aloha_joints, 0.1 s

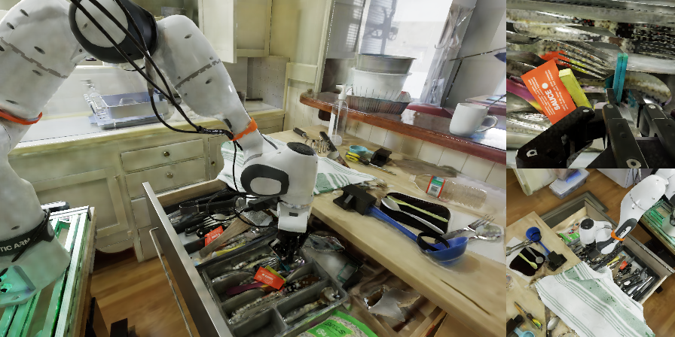R joints -1 43 -16 -106 20 148 52, 603 -182 -134, 0 0 -100, 99 13 0, 19. Camera 273 -598 417, 40 80 -45, 90 -43 4
[-0.019, 0.757, -0.272, -1.857, 0.349, 2.578, 0.914, 0.21]

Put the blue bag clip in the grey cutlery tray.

[0.021, 0.626, -0.324, -1.936, 0.318, 2.520, 0.924, 0.25]
